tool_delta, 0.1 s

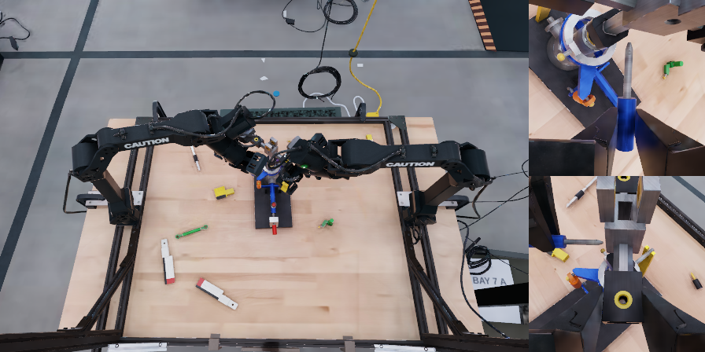R 49 806 398, -54 72 44, 63 0 78, 25. L -43 825 385, 53 84 -9, 68 -49 -55, 11. Camera 1023, -2 92 40, 100 2 0

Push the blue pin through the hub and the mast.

R497500502500501500475 L500500500500500500489
